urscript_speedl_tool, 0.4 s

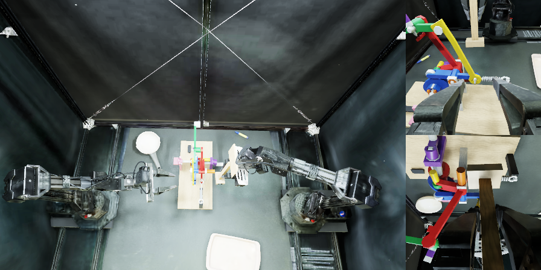R 106 1017 318, -47 88 -3, 6 0 -100, 18. L -94 1047 293, 98 16 11, 11 2 -99, 36. Camera 1249, 2 90 43, 100 -2 0

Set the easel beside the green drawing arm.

speedl(in_tool([-0.156, 0.116, 0.093, -0.06, 0.21, -0.06]), a=5) # right
rq_move(255) # right
speedl(in_tool([0.017, 0.139, 0.061, 0.06, -0.20, 0.00]), a=5) # left
rq_move(101) # left
